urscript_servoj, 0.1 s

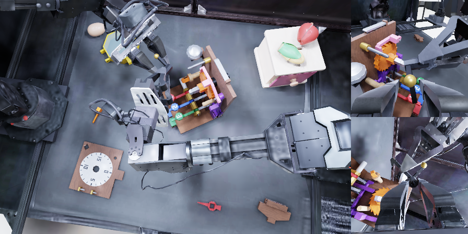R joints 12 42 -31 -70 100 3, 93 47 209, 96 -5 -29, 29 22 93, 15. L joints 44 7 28 -77 67 112, 122 57 183, -53 -76 -38, -84 53 12, 27. Camera -128 -18 718, 23 4 -97, 13 -99 -1
servoj([0.2140, 0.7288, -0.5406, -1.2245, 1.7505, 0.0445]) # right
rq_move(197) # right
servoj([0.7739, 0.1181, 0.4918, -1.3399, 1.1697, 1.9583]) # left
rq_move(154) # left

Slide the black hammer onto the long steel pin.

rq_move(255) # right
servoj([0.7666, 0.1311, 0.5009, -1.3404, 1.1693, 1.9509]) # left
rq_move(150) # left
